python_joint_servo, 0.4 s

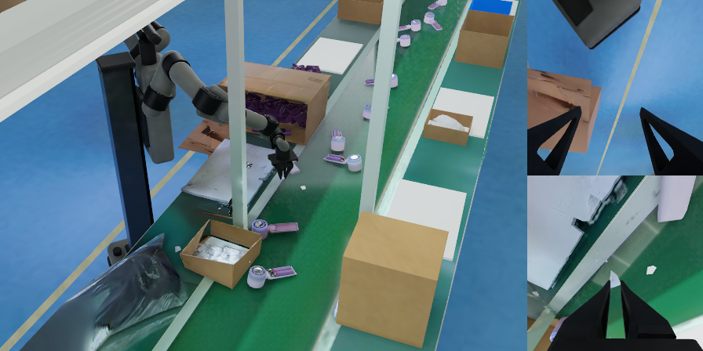R joints -61 76 -78 -98 1 16 -54, 414 -381 60, 1 0 -100, 100 -8 1, 16. L joints -40 114 -96 -116 -53 -12 -16, 111 421 7, 0 1 -100, -82 57 0, 89. Torso joints 566. Base. Camera -431 -2119 1449, 33 74 -58, 92 -40 0
right.servo_j([-1.060, 1.324, -1.366, -1.718, 0.026, 0.274, -0.935])
right.gripper.move(0.016)
left.servo_j([-0.705, 1.984, -1.670, -2.033, -0.926, -0.207, -0.275])
left.gripper.move(0.089)
torso.move(0.566)
base.move(0.000, 0.000, 0.000)

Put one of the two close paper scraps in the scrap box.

right.servo_j([-1.091, 1.425, -1.443, -1.816, 0.028, 0.274, -0.904])
right.gripper.move(0.014)
base.move(0.000, 0.000, 0.002)
